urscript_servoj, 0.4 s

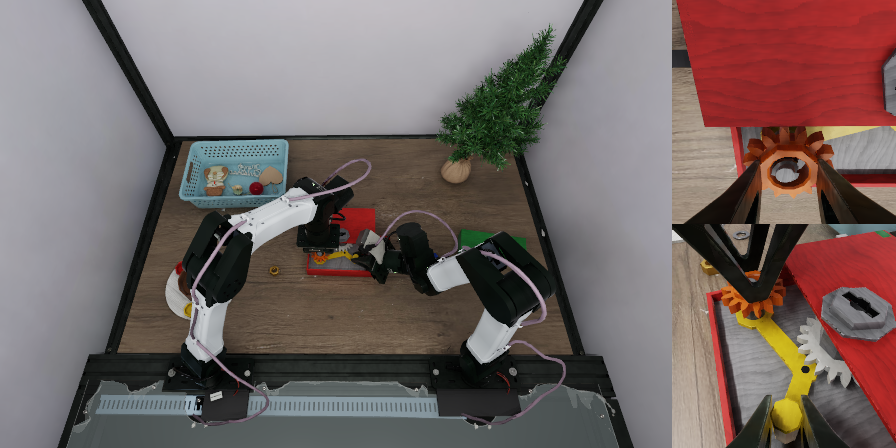R joints 29 99 27 38 -34 -21, 279 -42 50, 33 82 -47, 93 -37 0, 15. L joints -41 117 92 -64 0 -38, 291 53 68, 1 0 -100, -5 -100 0, 28. Camera -168 -8 952, 52 2 -85, 0 -100 -2
servoj([0.5069, 1.7213, 0.4760, 0.6552, -0.5890, -0.3714]) # right
rq_move(214) # right
servoj([-0.7187, 2.0373, 1.6030, -1.1241, 0.0046, -0.6639]) # left
rq_move(178) # left

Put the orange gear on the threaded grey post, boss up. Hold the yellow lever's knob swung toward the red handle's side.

servoj([0.5014, 1.7220, 0.4905, 0.6191, -0.5938, -0.3782]) # right
rq_move(225) # right
servoj([-0.7184, 2.0380, 1.5356, -1.0499, 0.0087, -0.6647]) # left
rq_move(186) # left
